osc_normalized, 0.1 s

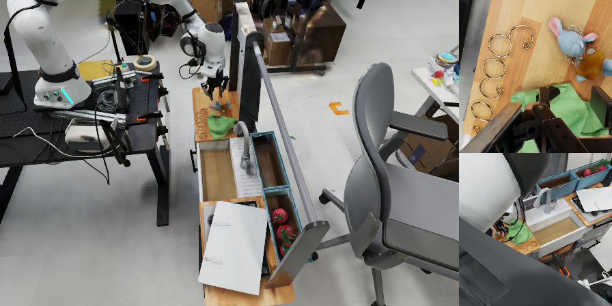R 607 55 276, -1 -1 -100, 93 37 -1, 46. Camera 585 -971 1160, 5 61 -79, 100 -8 0

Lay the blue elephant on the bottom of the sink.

[0.000, 0.000, 0.000, 0.000, 0.000, 0.000, -0.93]
